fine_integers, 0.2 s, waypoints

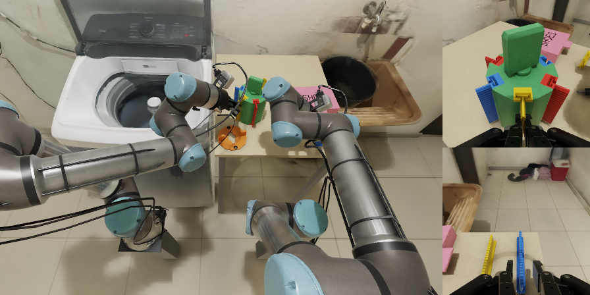R 280 -379 956, -1 -73 -68, -100 1 0, 30. L 382 -68 982, 42 -57 -70, -81 -59 0, 6. Camera -184 3 1611, 52 -1 -85, 0 -100 2
27968,-37916,95635,17239,-17477,7484,3007,38240,-6754,98220,23303,-11871,9735,588

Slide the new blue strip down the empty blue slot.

27919,-39765,93852,17158,-17521,7444,2975,38265,-6778,98185,23303,-11871,9739,0
